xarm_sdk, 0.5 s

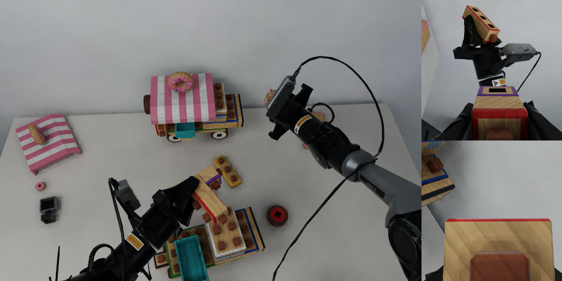R 520 -172 182, 88 27 -40, 48 -52 71, 31. L 268 36 232, 74 -67 -1, 12 11 99, 31. Camera 14 15 800, 54 -3 -84, -5 -100 0
right.set_servo_cartesian([519.8, -171.7, 181.8, 119.3, -35.8, 88.8])
right.set_gripper_position(267)
left.set_servo_cartesian([268.4, 36.4, 232.5, 90.9, 9.0, 47.9])
left.set_gripper_position(266)

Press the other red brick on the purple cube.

right.set_servo_cartesian([471.1, -146.9, 212.7, 107.3, -21.0, 111.8])
right.set_gripper_position(0)
left.set_gripper_position(1)
